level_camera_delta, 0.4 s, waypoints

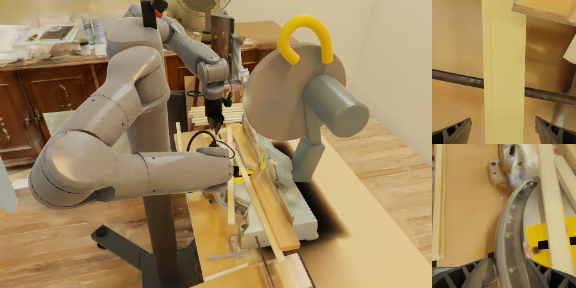R -7 648 742, 3 67 74, 100 0 -4, 24. L -15 719 1067, 0 100 0, 41 0 -91, 40. Camera 793, 0 59 81, 100 0 0

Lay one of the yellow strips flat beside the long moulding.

R500500500500500500499 L499503499500501500460
